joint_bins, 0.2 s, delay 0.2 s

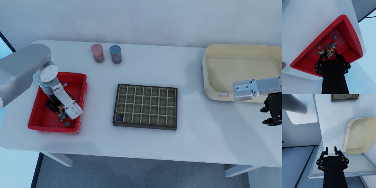R joints 150 52 -146 -101 36 29 80, 383 -294 269, 0 -1 -100, 100 2 0, 29. L joints -107 47 132 -75 -11 -19 -67, 439 371 61, -9 6 -99, -79 60 11, 31. Camera 122 37 862, 45 4 -89, 9 -100 0

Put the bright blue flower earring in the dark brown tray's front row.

128 128 128 128 128 128 128 108 130 125 127 139 128 120 131 110
